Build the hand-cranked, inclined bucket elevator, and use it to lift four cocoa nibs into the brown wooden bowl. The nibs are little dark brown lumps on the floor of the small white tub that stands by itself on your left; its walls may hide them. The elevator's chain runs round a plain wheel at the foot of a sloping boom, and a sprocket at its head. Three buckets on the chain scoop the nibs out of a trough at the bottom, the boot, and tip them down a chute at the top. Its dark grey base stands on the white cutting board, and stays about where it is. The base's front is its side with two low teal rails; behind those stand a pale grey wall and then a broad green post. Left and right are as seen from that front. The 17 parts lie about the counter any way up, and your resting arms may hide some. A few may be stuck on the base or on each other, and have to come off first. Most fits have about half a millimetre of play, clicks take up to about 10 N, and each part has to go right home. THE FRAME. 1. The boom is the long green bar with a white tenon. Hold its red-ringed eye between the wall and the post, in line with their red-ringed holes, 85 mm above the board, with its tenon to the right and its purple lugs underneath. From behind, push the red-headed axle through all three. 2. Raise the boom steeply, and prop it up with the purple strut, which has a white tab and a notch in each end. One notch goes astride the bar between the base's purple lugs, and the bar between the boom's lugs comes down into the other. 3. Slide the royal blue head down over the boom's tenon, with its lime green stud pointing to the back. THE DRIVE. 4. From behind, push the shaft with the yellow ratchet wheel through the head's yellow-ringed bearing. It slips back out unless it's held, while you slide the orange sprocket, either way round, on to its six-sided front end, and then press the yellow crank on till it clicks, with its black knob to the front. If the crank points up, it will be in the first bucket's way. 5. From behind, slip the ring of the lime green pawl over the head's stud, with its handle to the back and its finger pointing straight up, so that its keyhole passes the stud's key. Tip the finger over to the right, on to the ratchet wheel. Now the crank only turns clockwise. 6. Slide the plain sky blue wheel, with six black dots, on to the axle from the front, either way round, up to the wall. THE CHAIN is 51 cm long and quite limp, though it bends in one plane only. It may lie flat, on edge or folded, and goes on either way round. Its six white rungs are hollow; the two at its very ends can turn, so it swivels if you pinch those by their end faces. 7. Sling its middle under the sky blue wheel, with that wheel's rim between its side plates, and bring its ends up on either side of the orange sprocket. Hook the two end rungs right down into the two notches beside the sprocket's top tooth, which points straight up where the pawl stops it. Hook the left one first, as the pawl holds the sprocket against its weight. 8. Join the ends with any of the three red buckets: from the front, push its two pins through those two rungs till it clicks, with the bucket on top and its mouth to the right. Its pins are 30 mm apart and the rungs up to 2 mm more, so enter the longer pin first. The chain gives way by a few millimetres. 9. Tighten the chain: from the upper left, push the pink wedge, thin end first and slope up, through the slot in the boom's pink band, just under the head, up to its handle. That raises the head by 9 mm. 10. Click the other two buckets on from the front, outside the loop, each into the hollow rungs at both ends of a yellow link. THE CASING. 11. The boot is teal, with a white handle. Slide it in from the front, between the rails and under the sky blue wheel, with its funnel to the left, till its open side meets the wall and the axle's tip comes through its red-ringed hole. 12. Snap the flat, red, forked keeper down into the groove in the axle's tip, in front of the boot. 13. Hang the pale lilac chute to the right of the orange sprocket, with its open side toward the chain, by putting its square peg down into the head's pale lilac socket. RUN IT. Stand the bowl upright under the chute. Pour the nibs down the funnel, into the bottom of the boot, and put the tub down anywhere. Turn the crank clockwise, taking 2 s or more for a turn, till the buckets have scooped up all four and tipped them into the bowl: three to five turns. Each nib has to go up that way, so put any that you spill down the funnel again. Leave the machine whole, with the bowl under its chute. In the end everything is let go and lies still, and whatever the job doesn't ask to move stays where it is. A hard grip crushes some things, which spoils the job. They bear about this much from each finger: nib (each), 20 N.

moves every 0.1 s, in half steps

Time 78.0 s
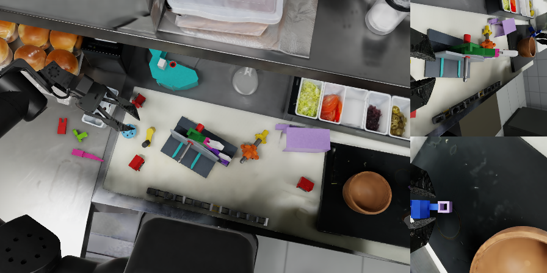C576 R665755273524595519441499581033e621647199 L453734316573558465456503410027e378661268

R502498500
R502498500
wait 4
R502510502
R505522503
R503532503498502500500
R501534504
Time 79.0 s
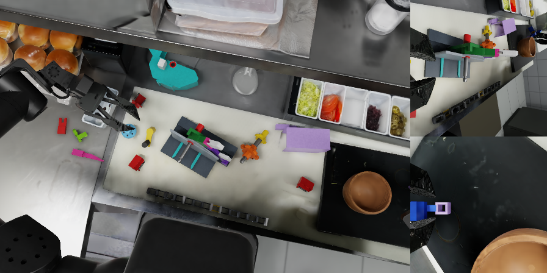C576 R666758273524595519442499582033e620649201 L453734316573558465456503410027e378661268

R501530504
R501528506
R503528505
R501528506
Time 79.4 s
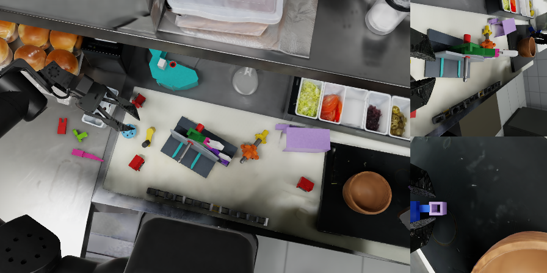C576 R667764274524595519443499582033e620653204 L453734316573558465456503410027e378661268

R501526504
R498520502
R498514502
R498510502
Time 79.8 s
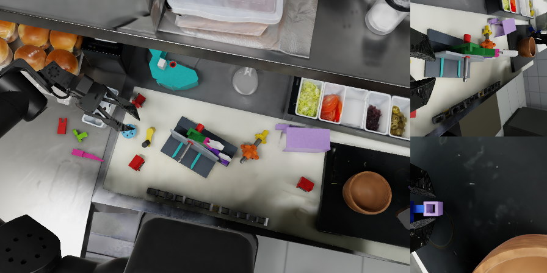C576 R668767275524595519443499582033e619656206 L453734316573558465456503410027e378661268

R498508500498500500476
R496504501498500500476
R498502500500500500481
R498502498500500500487
